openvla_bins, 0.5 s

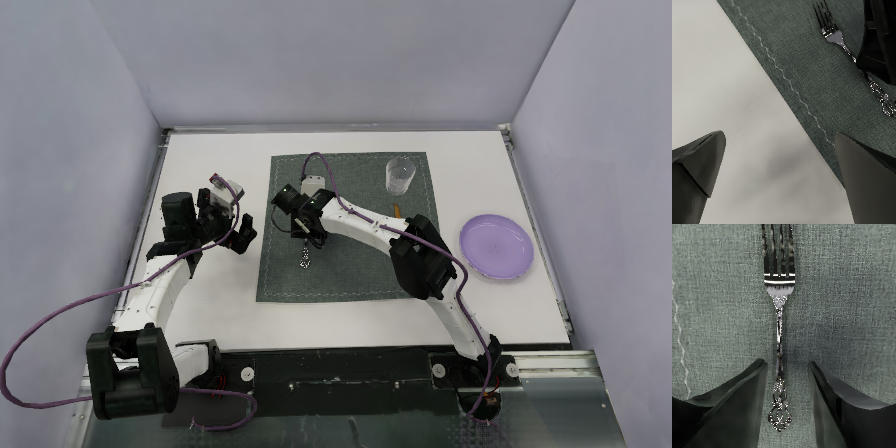R -72 16 1040, -7 -2 100, 100 4 7, 32. L -240 0 946, 46 -35 81, 83 49 -26, 91. Camera 953, 1 -51 -86

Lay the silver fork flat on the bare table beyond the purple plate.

125 127 129 128 127 125 88 127 127 128 128 128 125 255
